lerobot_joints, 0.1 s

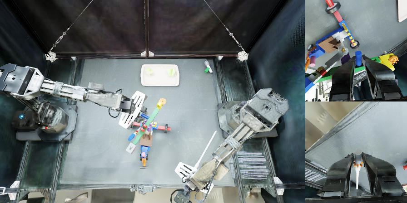R joints 44 18 7 -1 75 -9, -262 -195 84, 14 -12 -98, 58 81 -1, 14. L joints -9 5 8 13 58 -161, -31 14 191, 14 -36 -92, 82 -48 31, 12. Camera -319 -5 974, 41 -2 -91, -2 -100 2
{"right_j1.pos": 43.9, "right_j2.pos": 18.1, "right_j3.pos": 6.6, "right_j4.pos": -1.2, "right_j5.pos": 74.6, "right_j6.pos": -8.8, "right_grip.pos": 22, "left_j1.pos": -8.5, "left_j2.pos": 4.8, "left_j3.pos": 7.6, "left_j4.pos": 13.2, "left_j5.pos": 58.2, "left_j6.pos": -161.4, "left_grip.pos": 19}

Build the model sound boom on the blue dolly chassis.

{"right_j1.pos": 42.3, "right_j2.pos": 15.3, "right_j3.pos": 9.1, "right_j4.pos": -0.7, "right_j5.pos": 75.1, "right_j6.pos": -6.5, "right_grip.pos": 0, "left_j1.pos": -8.5, "left_j2.pos": 4.8, "left_j3.pos": 7.6, "left_j4.pos": 13.2, "left_j5.pos": 58.2, "left_j6.pos": -161.4, "left_grip.pos": 0}
